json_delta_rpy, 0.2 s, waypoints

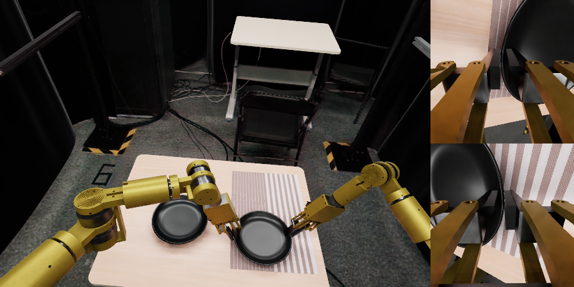R 503 -223 47, 1 41 -91, 16 -90 -41, 8. L 472 -19 47, 5 -34 -94, 17 -92 34, 7. Camera -26 43 942, 74 3 -68, 8 -100 4

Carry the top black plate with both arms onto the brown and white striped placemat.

{"right": {"position": {"x": 0.0, "y": 0.0, "z": -2.0}, "rotation": {"roll": 0.0, "pitch": 0.2, "yaw": -0.4}, "grip": 0.00}, "left": {"position": {"x": 0.0, "y": 0.0, "z": -2.0}, "rotation": {"roll": 0.0, "pitch": 0.0, "yaw": -0.2}, "grip": 0.00}}
